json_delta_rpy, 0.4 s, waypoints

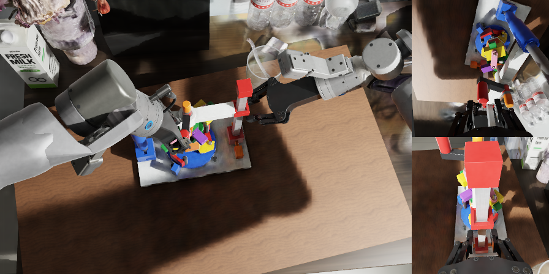R 469 -142 231, 5 86 -50, 100 -5 1, 27. L 419 7 334, 10 -33 -94, 97 26 1, 33. Camera 169 19 1042, 31 -7 -95, -23 -97 0

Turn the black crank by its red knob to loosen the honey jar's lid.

{"right": {"position": {"x": 1.1, "y": 19.2, "z": -10.9}, "rotation": {"roll": 0.5, "pitch": 0.4, "yaw": 0.5}, "grip": 0.36}, "left": {"position": {"x": 1.5, "y": -8.6, "z": -26.5}, "rotation": {"roll": -0.3, "pitch": 0.0, "yaw": 0.1}, "grip": 0.46}}
